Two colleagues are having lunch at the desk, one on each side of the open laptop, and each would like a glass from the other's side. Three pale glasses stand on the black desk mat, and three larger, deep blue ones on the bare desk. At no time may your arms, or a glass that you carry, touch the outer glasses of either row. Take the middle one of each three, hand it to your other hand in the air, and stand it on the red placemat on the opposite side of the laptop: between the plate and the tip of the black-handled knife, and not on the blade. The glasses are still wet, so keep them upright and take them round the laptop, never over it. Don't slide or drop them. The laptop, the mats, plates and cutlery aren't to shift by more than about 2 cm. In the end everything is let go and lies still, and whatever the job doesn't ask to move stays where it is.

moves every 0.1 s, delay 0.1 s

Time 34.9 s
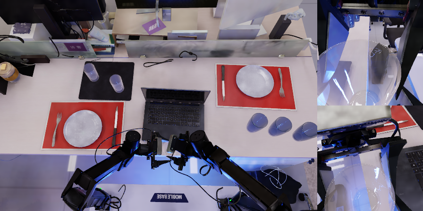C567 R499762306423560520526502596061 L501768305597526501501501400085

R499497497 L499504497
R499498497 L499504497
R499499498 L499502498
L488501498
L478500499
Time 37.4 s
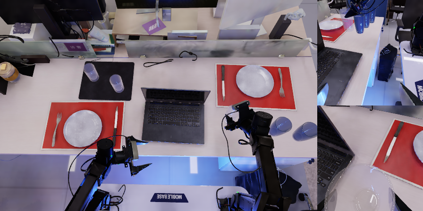C567 R574764351471561574594504533060 L478754300594527519521499402087

R526505567502523499490
R527507566502525500490
R527510562502525500490
R526512559502524499490
R520518539502518499490
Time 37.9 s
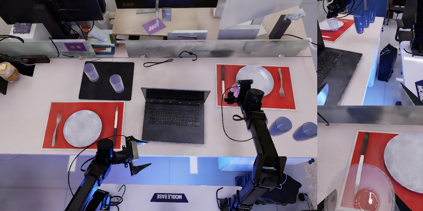C567 R585771381497561579600503501060 L478754300594527519520499402087

R513523521502512499490
R508521509501506500490
R505517505502504499490
R504512502502503499490
R504509502502503499490
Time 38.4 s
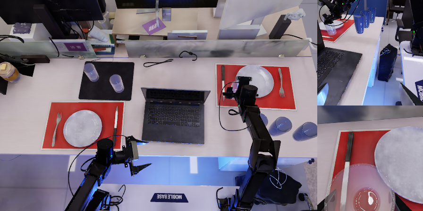C567 R588782388506562578600503491060 L478754300594527519520499402087

R504504501502503499490
R504504500501503499490
R504504499
R504504498499503499490
R504504498499503499490
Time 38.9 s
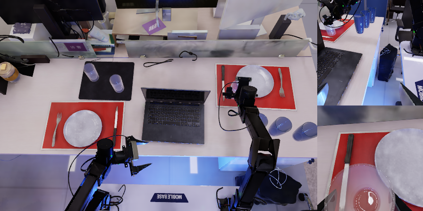C567 R588782389506559580600503490060 L478754300594527519520499402087

R504504498499503499490
R503504498
R503503498
R503503498
R503503498
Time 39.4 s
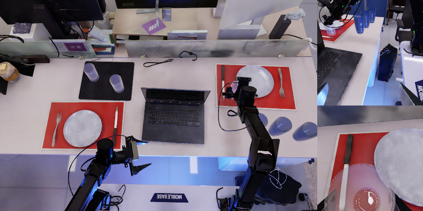C567 R588782389507559580599503489060 L478754300594527519520499402087

R502503498
R501503498
R501503498
R501502498
R500502499
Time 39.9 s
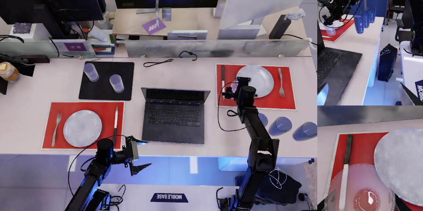C567 R588782389508559580599502489060 L478754300594527519520499402087

R499503499
R500502499
R500502499
R500502499
R500502499
R500502499
R500502499
R500502499
R500502499
hold
R500502499499500500528
R500501499499500500528
R499498501501499500520
R498488507505499500500
R498488507505499500500
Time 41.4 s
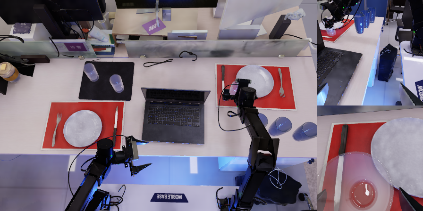C567 R589786387509563577599501487086 L478754300594527519520499402087

R498491505504499500500
R498493503503499500500
R498484497
R497476491
R498466482
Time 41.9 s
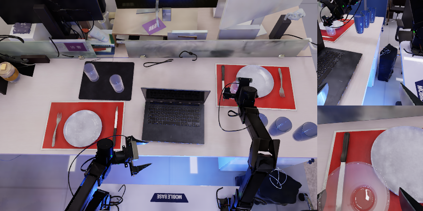C567 R589783388509560579599502487086 L478754300594527519520499402087

R498463475
R506471460500496500500
R513481448502493500500
R519490441503492500500
R519489442505491500500
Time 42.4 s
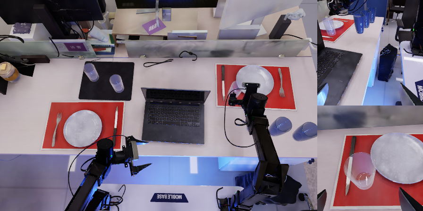C567 R591766371504557582600503493086 L478754300594527519520499402087

R518490442507493500500
R517493442507495500500
R520497442506500500500
R521500442506503500500
R523507444506507500500
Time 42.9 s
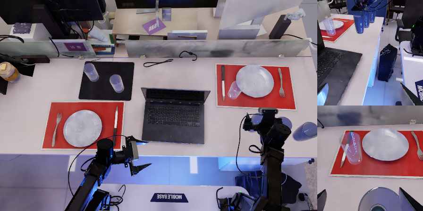C567 R602761342502548588600503496086 L478754300594527519520499402087

R524512446507510500500
R529521454507508499500
R532528462507506499500
R529530474507502499500
R524527484507500499500
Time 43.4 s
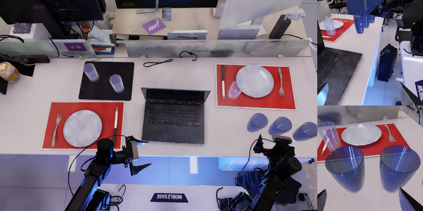C567 R615770318516538591598504481086 L478754300594527519520499402087

R521522491506498498500
R520521493506498498500
R517521494505497498500
R516520495505497498500
R512515497504497498500
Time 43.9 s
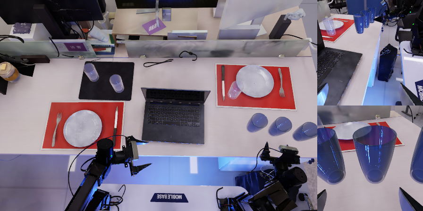C567 R626782314516531594598505482086 L478754300594527519520499402087

R508511498503498498500
R503506499
R500503499
R498501500
R498503500
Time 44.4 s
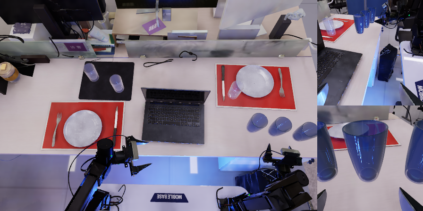C567 R629785313515527595599503483086 L478754300594527519520499402087

R498503499
R498503499
R497502499
R498502499
R499502500
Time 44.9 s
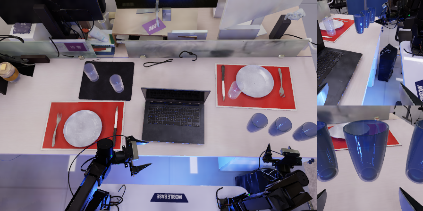C567 R629785313514527595599503484086 L478754300594527519520499402087

hold
hold
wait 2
R503502508500499500500
R506503516500498500500
R510502526500497500500
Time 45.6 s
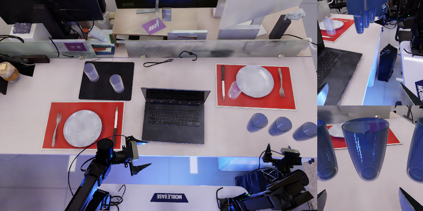C567 R629787314513527595599504485086 L478754300594527519520499402087

R512503531500497500500
R510504534
R507505534
R505503530
R506502525
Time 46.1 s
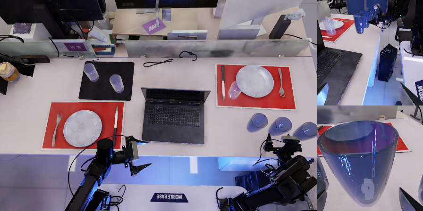C567 R633789329508528596599505490086 L478754300594527519520499402087

R505501519
R504500515
R503499508501502499466
R504498504501501499466
R503498501501501499479
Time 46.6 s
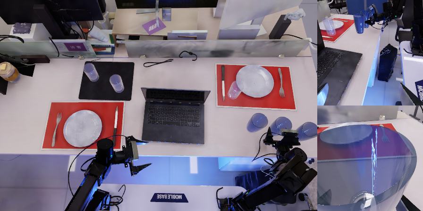C567 R634790336509528595599505489072 L478754300594527519520499402087

R503498501501501499484
R502498501501501499484
R502498501500501499484
R502498500
R502499500
